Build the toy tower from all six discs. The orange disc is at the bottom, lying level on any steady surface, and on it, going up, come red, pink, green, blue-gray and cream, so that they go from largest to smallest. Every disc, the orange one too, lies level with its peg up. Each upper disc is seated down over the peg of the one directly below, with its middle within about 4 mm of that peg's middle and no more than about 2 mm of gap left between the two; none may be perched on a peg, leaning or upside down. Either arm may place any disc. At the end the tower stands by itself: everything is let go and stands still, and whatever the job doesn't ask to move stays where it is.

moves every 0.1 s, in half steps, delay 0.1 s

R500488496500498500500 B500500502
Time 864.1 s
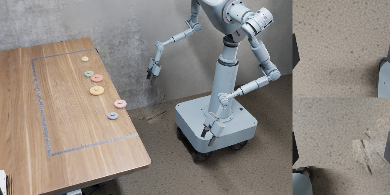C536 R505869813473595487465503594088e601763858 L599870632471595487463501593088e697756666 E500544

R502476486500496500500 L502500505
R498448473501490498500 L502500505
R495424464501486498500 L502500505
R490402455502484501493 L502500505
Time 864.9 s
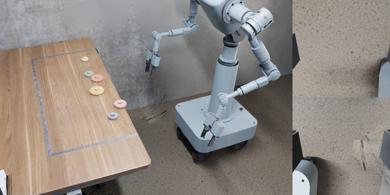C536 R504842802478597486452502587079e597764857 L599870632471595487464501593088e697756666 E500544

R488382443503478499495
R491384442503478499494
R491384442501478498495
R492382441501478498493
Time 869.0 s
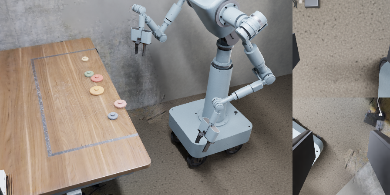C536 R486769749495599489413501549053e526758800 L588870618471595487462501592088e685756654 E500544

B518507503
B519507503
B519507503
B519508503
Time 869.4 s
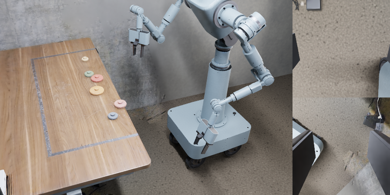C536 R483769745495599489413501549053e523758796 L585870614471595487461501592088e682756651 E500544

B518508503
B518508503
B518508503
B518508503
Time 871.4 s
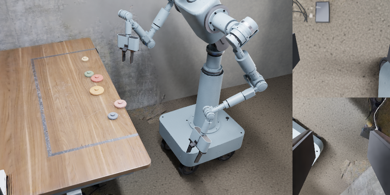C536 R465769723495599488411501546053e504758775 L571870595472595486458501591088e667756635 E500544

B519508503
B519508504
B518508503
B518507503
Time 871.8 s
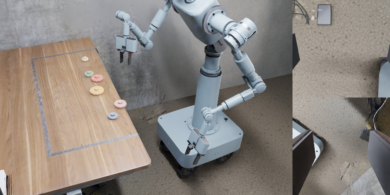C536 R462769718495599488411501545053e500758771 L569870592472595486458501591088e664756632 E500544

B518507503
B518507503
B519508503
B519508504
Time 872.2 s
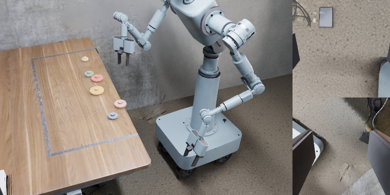C536 R458769714495599488411501545053e496758766 L566870588472595485457501590088e661756629 E500544

B519508503
B518508503
B518507503
B518507503
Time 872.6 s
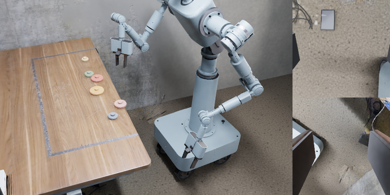C536 R455769709495599488410501544053e492758762 L563870584472595485457501590088e658756625 E500544

B518507504
B518508504
B518508503
B518508503
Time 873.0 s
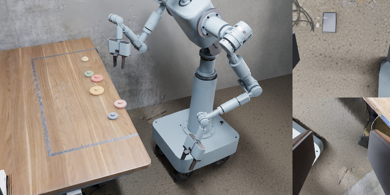C536 R452769705495599488410501544053e489758758 L561870580472595485456501590088e656756622 E500544

B519508503
B519507503
B519507503
B519507503
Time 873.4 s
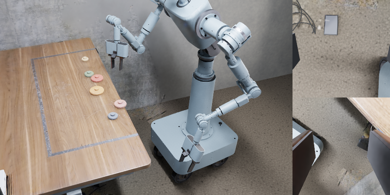C536 R448769700495599488410501543053e485758753 L558870576472595485455501590088e653756619 E500544

B518508503
B518508504
B518508503
B518508503
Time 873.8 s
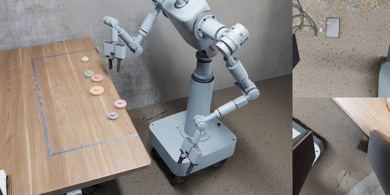C536 R445769696495599488410501543053e481758749 L556870572472595485455501589088e650756615 E500544

B518508503
B518508503
B519507504
B519507504
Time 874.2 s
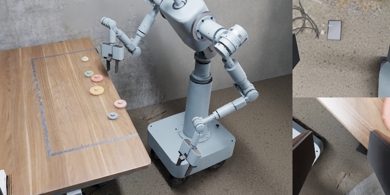C536 R442769691495599488409501542053e478758745 L553870568472595485454501589088e647756612 E500544

B519507503
B519508503
B518508503
B518508503
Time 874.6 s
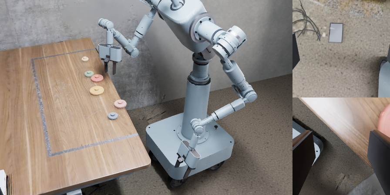C536 R438769686496599488409501542053e474758740 L551870564472595484454501589088e645756609 E500544

B518508503
B518507503
B518507504
B518507504
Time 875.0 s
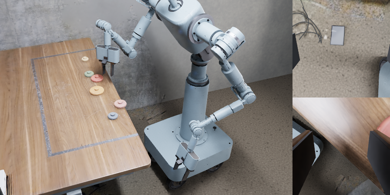C536 R435769682496599488409501541053e471758736 L548870560473595484453501588088e642756605 E500544

B518508503
B519508503
B519508503
B519508503
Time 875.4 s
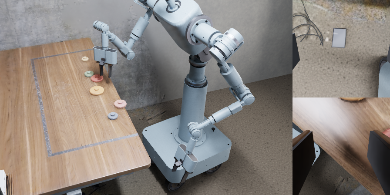C536 R432769677496599488409501541053e467758732 L546870557473595484453501588088e639756602 E500544

B519507503
B518507503
B518507503
B518508504
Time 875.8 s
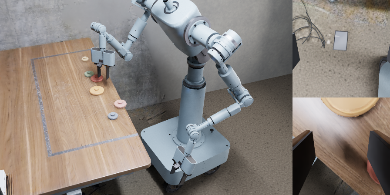C536 R429769673496599488408501540053e464758727 L544870553473595484452501588088e636756599 E500544

B518508504
B518508503
B519508503
B519507503
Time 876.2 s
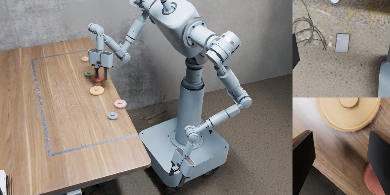C536 R426769668496599488408501539053e460758723 L541870549473595484452501588088e634756595 E500544

B519507503
B519507503
B518508503
B518508503
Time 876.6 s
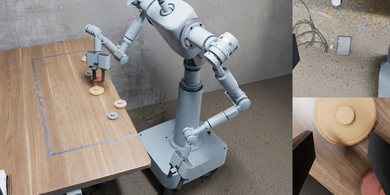C536 R423769663496599488408501539053e457758718 L539870545473595484451501587088e631756592 E500544

B518508504
B518507504
B514506502
B509504501
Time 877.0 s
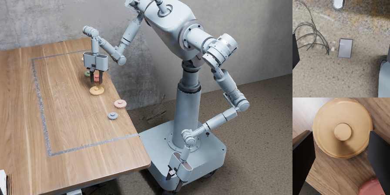C536 R420769658496599488408501538053e454758714 L537870541473595483451501587088e629756588 E500544

B505502501
hold
hold
hold
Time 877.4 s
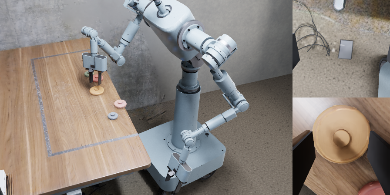C536 R419769657496599488408501538053e453758713 L536870539473595483450501587088e628756587 E500544

hold
R499500513500498500500
R498502527500494500500
R492502558499488502500
R488502583501484503500
R485504607502482501500e498512578
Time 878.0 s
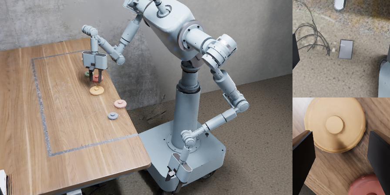C536 R418769665496599487405500531053e452760719 L536870539473595483450501587088e628756587 E500544

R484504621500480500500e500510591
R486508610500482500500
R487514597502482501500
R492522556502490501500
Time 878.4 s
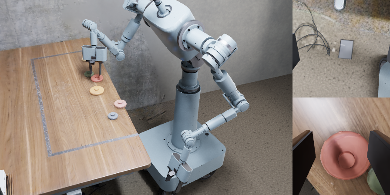C536 R415770687498599487401500516053e452762736 L536870539473595483450501587088e628756587 E500544

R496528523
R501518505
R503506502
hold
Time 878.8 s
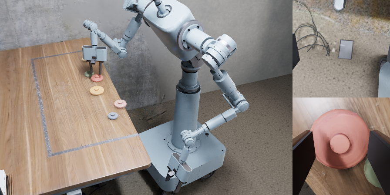C536 R414774693498599487401499514053e454762744 L536870539473595483450501587088e628756587 E500544

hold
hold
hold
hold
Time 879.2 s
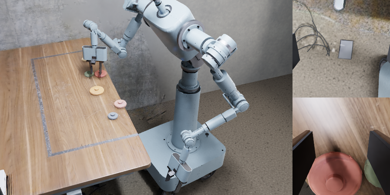C536 R414774693498599487401499514053e454762744 L536870539473595483450501587088e628756587 E500544

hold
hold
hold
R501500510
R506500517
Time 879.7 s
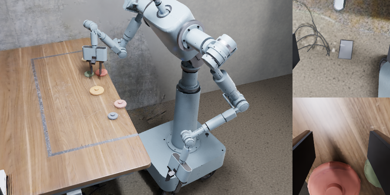C536 R415774693498599487401499514053e455763745 L536870539473595483450501587088e628756587 E500544

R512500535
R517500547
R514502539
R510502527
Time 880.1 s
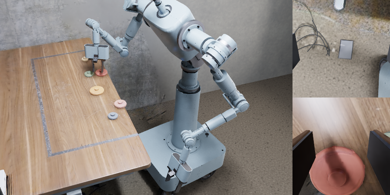C536 R417774700497599487401499513053e457763750 L536870539473595483450501587088e628756587 E500544

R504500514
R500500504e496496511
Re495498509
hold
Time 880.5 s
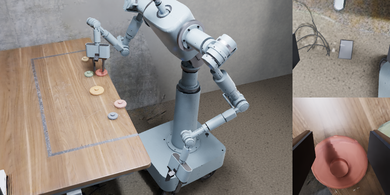C536 R418774703498599487401499514053e459763753 L536870539473595483450501587088e628756587 E500544

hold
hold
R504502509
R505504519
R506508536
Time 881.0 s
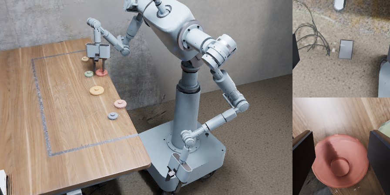C536 R418775704498599487401500513053e460763755 L536870539473595483450501587088e628756587 E500544

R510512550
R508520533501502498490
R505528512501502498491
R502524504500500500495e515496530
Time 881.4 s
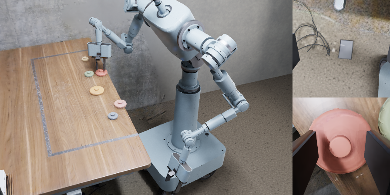C536 R420777711498599487401500514046e464762762 L536870539473595483450501587088e628756587 E500544

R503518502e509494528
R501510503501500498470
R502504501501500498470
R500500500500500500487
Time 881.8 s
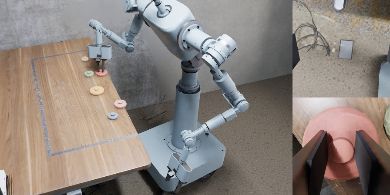C536 R420781711498599487401500514026e467762766 L536870539473595483450501587088e628756587 E500544

R500500500500500500490
R500500500500500500491
R500500500500500500491
R500486500
R500474500
R497450482499502502490
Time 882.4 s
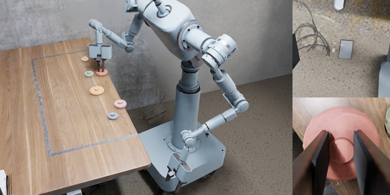C536 R420780711499599488401500514022e466762765 L536870539473595483450501587088e628756587 E500544

R497430466499504502490
R492452419499510502490
R493482382499514502490e453500398
R498492369497514501490e467498395
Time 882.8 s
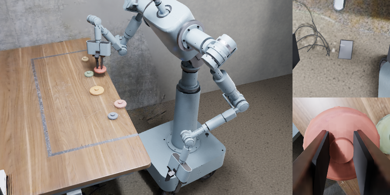C536 R420770700498599488402500520022e454761750 L536870539473595483451501587088e628756587 E500544

R498494373497514501490
R499494372498514499490
R499494372500514500490
R499498383500514500490
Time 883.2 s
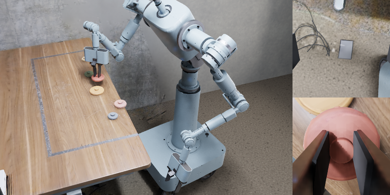C536 R419769674496599488405500532022e450760728 L536870539473595483450501587088e628756587 E500544

R500504398500512500490
R501516443e527500453
R503524479e535508484
R505518496
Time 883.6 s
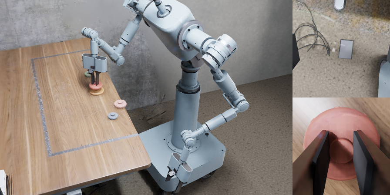C536 R419770656495599488407499538022e451759714 L536870539473595483450501587088e628756587 E500544

R501506498
R500500500
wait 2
R500506504
R500510507
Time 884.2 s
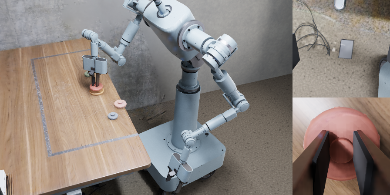C536 R419773656495599489407500538022e453759714 L537870539473595483450501587088e628756588 E500544

R500512504
R499514502
R502514501e525506494
R502512501e528506491
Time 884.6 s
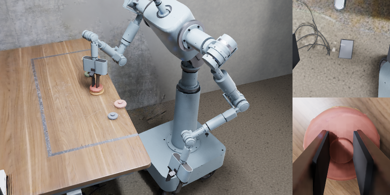C536 R419775656495599488407500538022e455760715 L537870539473595483450501587088e628756588 E500544

R503506499498500499516
R500502500500500500516
R500502500500500500507
hold
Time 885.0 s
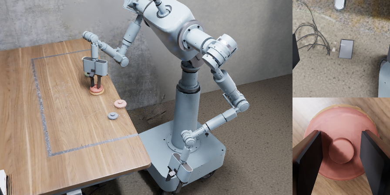C536 R419776656495599488407500538037e458761714 L537870539473595483450501587088e628756588 E500544

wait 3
R500488500
R500476500
R520466482
R540462464
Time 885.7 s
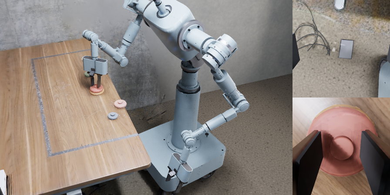C536 R419775657495599488407500538037e457761713 L537870539473595483450501587088e628756588 E500544

R566478439496500502505e548494443
R582494425495500501505e574500446
R594500421496498500505
R594500421495498501500
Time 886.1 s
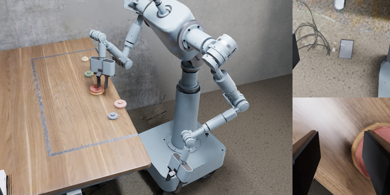C536 R434770643494599486408500538043e467759702 L537870539473595483450501587088e628756587 E500544

R593500423495498501505
R593500423
R579506433497498501500
R569512443495498501500
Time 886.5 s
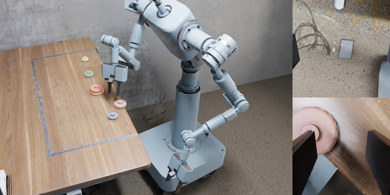C536 R452770627493598483407500537049e479758695 L537870539473595483450501587088e628756587 E500544

R539520470e513504505
R517526491e494508515
R502518501
R499504502
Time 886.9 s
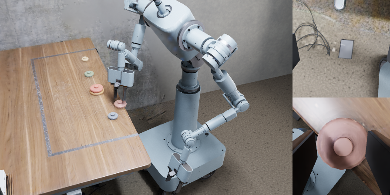C536 R459773621492598481407500537049e483758695 L537870539473595483450501587088e628756588 E500544

hold
hold
R501516503500500500491
R499532506500500500491
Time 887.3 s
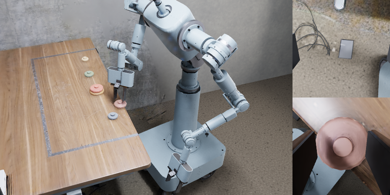C536 R459774621492598481407500537049e483758695 L537870539473595483450501587088e628756588 E500544

R499534506503500499490
R500528504503502499492
R502516501500500500476
R502506501500500500478e483504509
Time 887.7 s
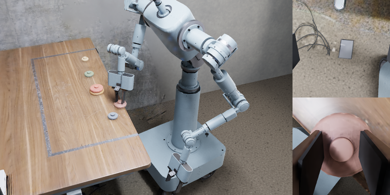C536 R459780622492598482407500538029e484760699 L537870539473595483450501587088e628756588 E500544

R500500500500500500489e481502505
R497500501500500500490
R500500500500500500490
hold
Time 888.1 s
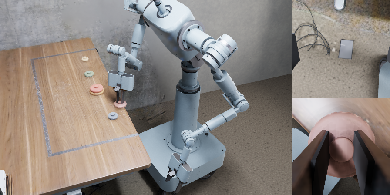C536 R459781622492598481407500538023e482761700 L536870539473595483450501587088e628756587 E500544

R500488500
R500474500
R489448507
R478428517
R442446542
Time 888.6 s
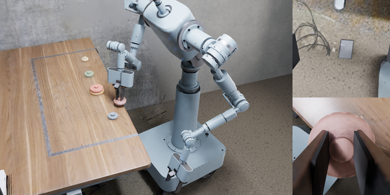C536 R458774624493598483407500537023e479759698 L536870539473595483450501587088e628756587 E500544

R413472567
R403484580
R403484580
R403484580
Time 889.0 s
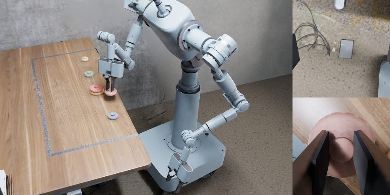C536 R444767636493598482407500537023e469759699 L537870539473595483450501587088e628756588 E500544

R403484580
R413492572
R425498563e470500531
R457512537e499506521
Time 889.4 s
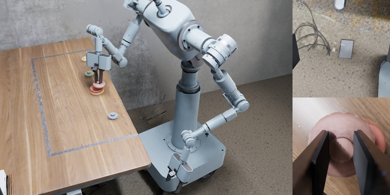C536 R423765653493598481407500537022e456759709 L537870539473595483450501587088e628756588 E500544

R486524512
R500518504
R501506503
hold
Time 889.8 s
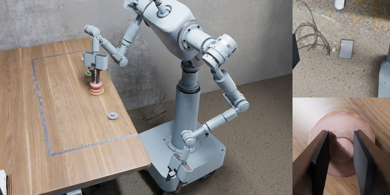C536 R419768657493598482407500538022e457760712 L537870539473595483450501587088e628756587 E500544

hold
R500504500
R500510500
R500514500
R500514500
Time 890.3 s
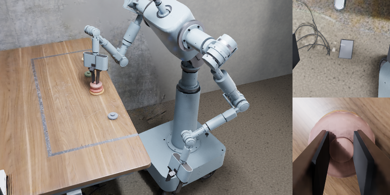C536 R419769657492598481407500538022e458760713 L537870539473595483450501587088e628756587 E500544

R500512500e518504497
R500510500e520504493
R503506499500502500516
R503502499500502500516
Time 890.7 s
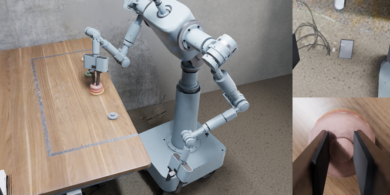C536 R419771657492598482407500537027e460761713 L537870539473595483450501587088e628756587 E500544

R500502500500500500506
hold
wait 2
R500488500
R500476500
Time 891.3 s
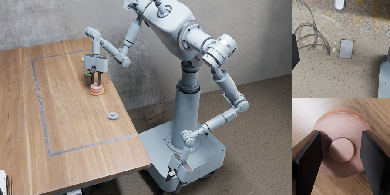C536 R419771657493598482407500538038e460761713 L537870539473595483450501587088e628756587 E500544

R487468525500504500500
R476468551500510500500
R462486582500516500505
R456504602500518500505
